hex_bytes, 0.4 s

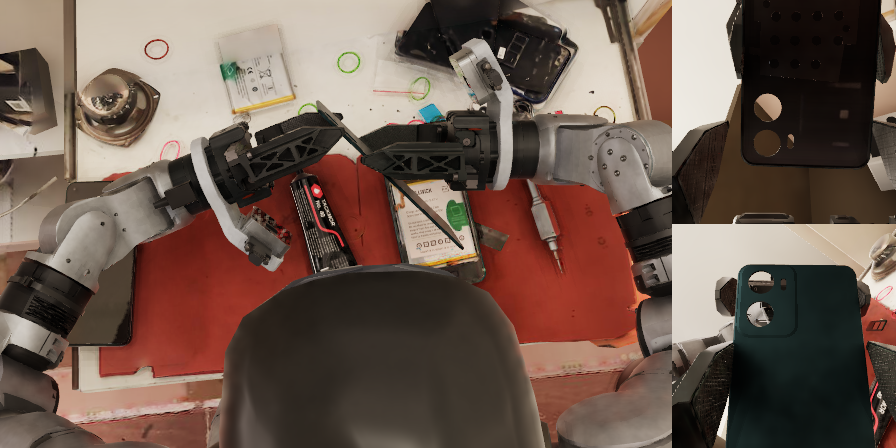R 30 599 223, -100 -2 -1, -3 85 52, 74. L -3 588 235, 93 -18 33, -1 86 51, 82. Camera 731, 0 97 26, 100 0 0

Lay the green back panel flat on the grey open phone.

7D68597BD65C81F77D2FA7E07EE581800800800001
